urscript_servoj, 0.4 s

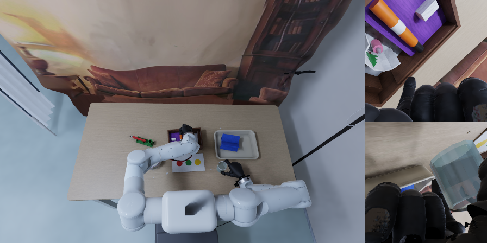R joints -44 -14 -33 -101 -2 -2 -67, 300 -270 56, 26 87 -42, -96 29 0, 55, tips -8 -110 196, 0 -178 198, -5 -135 119, 4 -134 105, 26 -135 103. L joints 27 -80 0 -76 64 40 -59, 527 -16 106, 0 0 -100, 100 3 0, 75, tips -13 109 199, -2 202 200, -2 143 106, 14 142 90, 39 133 86. Camera -103 27 1410, 50 -2 -87, -4 -100 0
servoj([-0.7600, -0.2389, -0.5841, -1.7634, -0.0277, -0.0377, -1.1729]) # right
rq_move(100) # right
set_thumb([-0.008, -0.110, 0.196]) # right
set_index([0.000, -0.178, 0.198]) # right
set_middle([-0.005, -0.135, 0.119]) # right
set_ring([0.004, -0.134, 0.105]) # right
set_little([0.026, -0.135, 0.103]) # right
servoj([0.4734, -1.4047, 0.0066, -1.3263, 1.1142, 0.6957, -1.0221]) # left
rq_move(55) # left
set_thumb([-0.013, 0.109, 0.199]) # left
set_index([-0.002, 0.202, 0.200]) # left
set_middle([-0.002, 0.143, 0.106]) # left
set_ring([0.014, 0.142, 0.090]) # left
set_little([0.039, 0.133, 0.086]) # left

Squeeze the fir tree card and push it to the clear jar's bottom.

servoj([-0.7556, -0.2368, -0.5819, -1.7659, -0.0285, -0.0376, -1.1727]) # right
rq_move(130) # right
set_middle([-0.006, -0.136, 0.119]) # right
rq_move(50) # left
set_thumb([-0.012, 0.109, 0.199]) # left
